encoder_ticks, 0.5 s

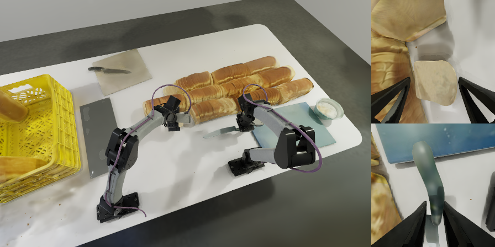R joints -8 74 42 -58 7 90, 185 -396 74, 0 -12 -99, -99 14 -1, 28. L joints -47 133 105 -39 4 59, 355 -55 48, 21 -33 -92, -92 25 -30, 90. Camera -59 27 872, 42 -14 -90, -30 -95 1
1957,2887,2528,1390,2126,3070,28,1508,3559,3241,1602,2093,2724,90

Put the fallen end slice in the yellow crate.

2226,2996,2499,1483,2135,3293,22,1518,3613,3301,1577,2108,2738,90
